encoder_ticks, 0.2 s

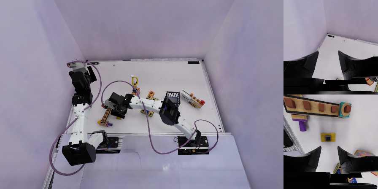R joints 68 135 118 -46 -5 -11, 199 194 50, 9 44 -89, 98 -18 1, 61. L joints 8 58 56 -7 -12 -2, 351 393 322, 93 34 -14, 34 -94 0, 70. Camera -178 27 953, 51 1 -86, 0 -100 -2
2817,3588,3393,1527,1995,1924,61,2144,2711,2689,1973,1916,2030,70

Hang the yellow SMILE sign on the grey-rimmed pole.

2815,3583,3399,1533,1973,1912,62,2147,2705,2697,1983,1919,2032,71
